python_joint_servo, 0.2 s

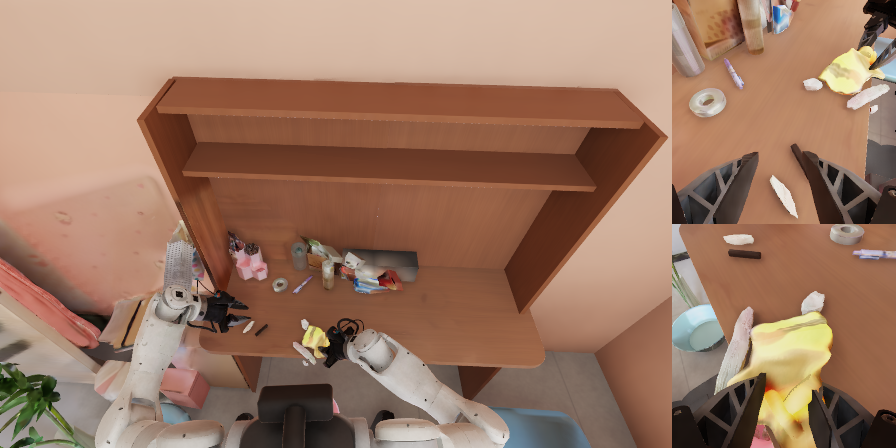R joints -72 -40 45 -117 40 45 9, 380 -37 32, 39 59 -71, 83 -56 -2, 26. L joints 63 -40 -71 -81 -11 20 -76, 467 229 97, 23 -71 -67, -95 -31 0, 36. Camera -119 -59 1170, 68 -2 -73, -2 -100 1
right.servo_j([-1.250, -0.703, 0.781, -2.041, 0.691, 0.785, 0.155])
right.gripper.move(0.026)
left.servo_j([1.095, -0.700, -1.246, -1.412, -0.190, 0.343, -1.333])
left.gripper.move(0.036)

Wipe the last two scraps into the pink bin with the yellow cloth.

right.servo_j([-1.123, -0.680, 0.687, -1.977, 0.622, 0.725, 0.335])
right.gripper.move(0.000)
left.gripper.move(0.035)
